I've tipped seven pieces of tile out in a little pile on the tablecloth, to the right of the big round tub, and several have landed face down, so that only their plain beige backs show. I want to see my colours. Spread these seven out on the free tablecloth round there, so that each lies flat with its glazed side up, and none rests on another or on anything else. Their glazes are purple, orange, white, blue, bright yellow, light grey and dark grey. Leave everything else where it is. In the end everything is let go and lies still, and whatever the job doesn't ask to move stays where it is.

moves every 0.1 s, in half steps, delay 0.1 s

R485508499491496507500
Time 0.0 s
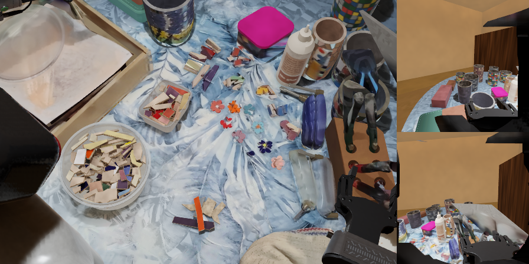C566 R566682312540527587590504457062e483671226 L450680414582527551553499415062e377672321

R470516500483494517500
R456524497471490521500
R446530495465488525500e564470449
R438532490459486525500e579464455
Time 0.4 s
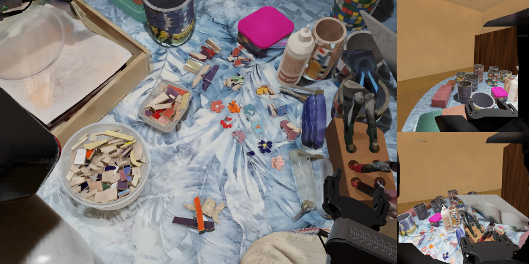C566 R559685312531544584591513460062e489669222 L450680414582527551553499415062e377672321

R432536481455486524500
R428536482454488521500
R423536482454488521500
R424536480453490519500
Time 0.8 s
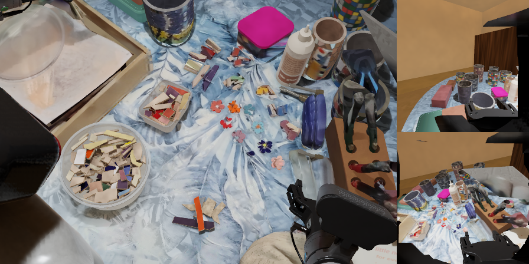C566 R541694308511575565590520462062e507662221 L450680414582527551553499415062e377672321

R424536476451490518500
R418536474449490515500
R417534471449492511500
R415534470449492506500
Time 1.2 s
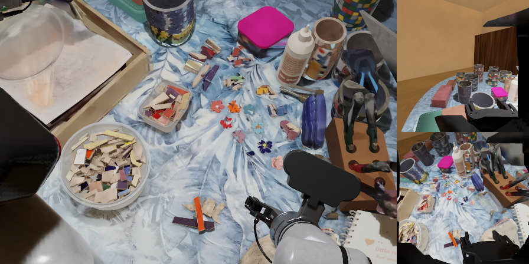C566 R524703302498594534589517459062e521657234 L450680414582527551553499415062e377672321

R412536472449492506500e534474598
R420532474454494502500e523474588
R433526473460494498500
R446522478469494497500
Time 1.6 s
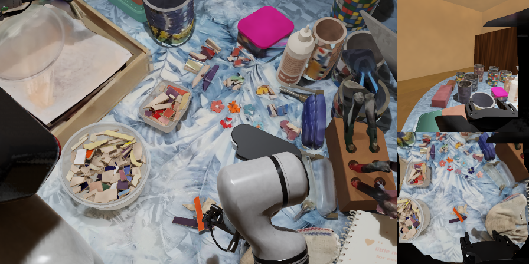C566 R508710296495600500590505457062e525654251 L450680414582527551553499415062e377672321

R457518484477496498500
R478510492488498498500e506486524
R492504499e513484505
R504498501
